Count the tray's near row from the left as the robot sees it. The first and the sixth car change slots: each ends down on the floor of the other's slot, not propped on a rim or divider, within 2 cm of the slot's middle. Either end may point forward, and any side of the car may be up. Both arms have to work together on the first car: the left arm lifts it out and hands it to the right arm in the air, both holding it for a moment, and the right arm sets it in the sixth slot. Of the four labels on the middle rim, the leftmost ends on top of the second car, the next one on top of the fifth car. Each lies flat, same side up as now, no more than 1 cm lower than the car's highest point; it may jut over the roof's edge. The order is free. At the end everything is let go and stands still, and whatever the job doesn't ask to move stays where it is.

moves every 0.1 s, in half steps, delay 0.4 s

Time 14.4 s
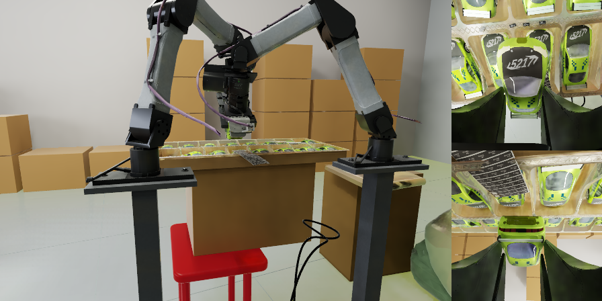C510 R510525472497590543401501490051 L508519482496594534599499513050

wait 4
L502500499500502500514
L502500499500500500513
L500500500500500500511
R499496503
R501496504 L497482499
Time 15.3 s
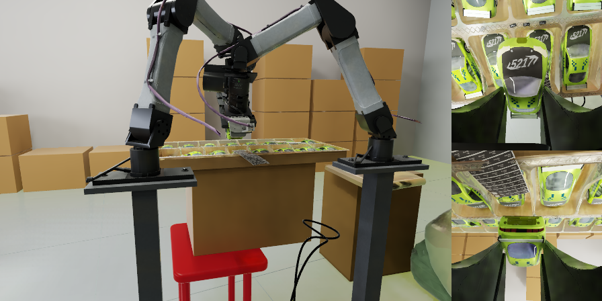C510 R510525472497590543401501490050 L508519482496594534599499513050

R501496504 L498460501
R521482499503508509490 L498442501
R541468497503514520490 L496440501
R566460494501524527490 L496464499
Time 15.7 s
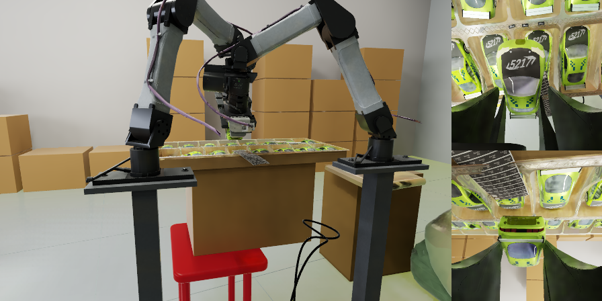C510 R509526472497591541401501490050 L509518483497594535599499513062

R573448492500530536490 L496488499
R563456493499530534490 L494506494495502504500
R569468491498532530490 L493510492493502504500
R573476490496532531490 L493510492493502504500
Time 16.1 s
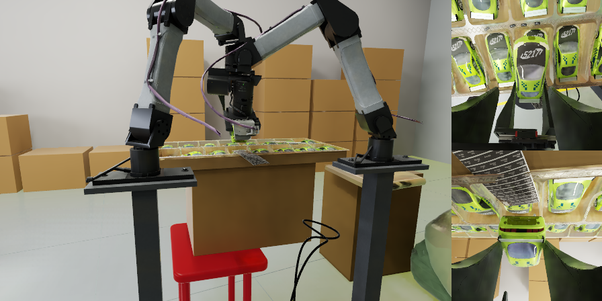C510 R515527471497591541400500493050 L509508484498593536599498513062

R569476491495530529490 L494510494495502504500
R570472493495532534490 L497510497
R572474494493534534490 L497510497
R568480494493532530490 L497508497
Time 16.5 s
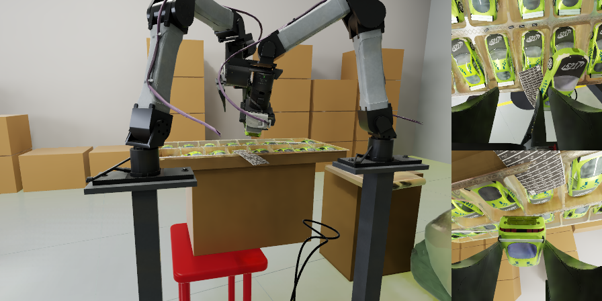C510 R527523470491590542401487506050 L510507484498593536599497512062

R565478499491532530490 L497508497
R572480501491532530490 L497508499
R564480501493530530490 L499508498
R565478503491530529490 L499508498
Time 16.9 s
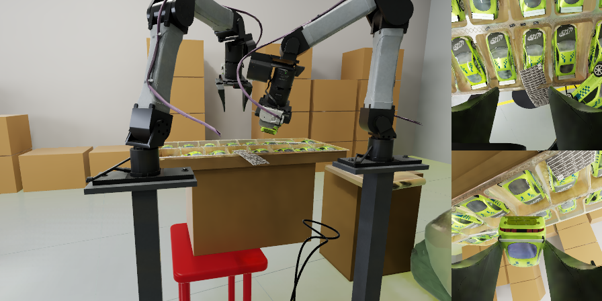C510 R539520469485589543405475520050 L509507483498593536599498512062

R572480507490532527490 L499508498
R566482507489528525490 L497508499
R563478510490528527490 L499508498
R567478515490528527490 L499508498
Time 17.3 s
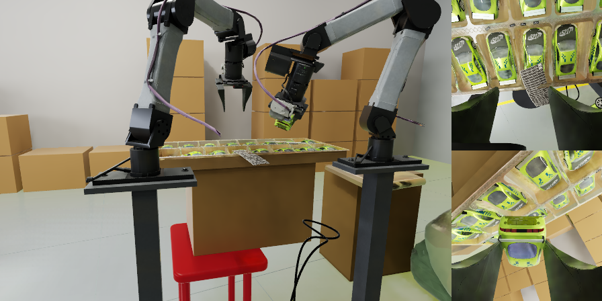C510 R552517470479588543414462536050 L509507483498593536599498511062

R560482513491524524490 L499506498
R552474516492522526490 L499504498
R551468520492520526490
R550462523492518526490
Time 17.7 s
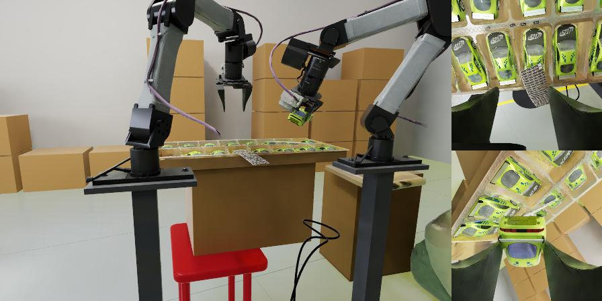C510 R563513473477587544425456549050 L509507483498594535599498511062

R544456525495514527490 L515510501501498502500
R539450529496512527490 L533516504
R534442531499510528490 L542518507504496501500
R532448531496508527490 L564514514510494499500
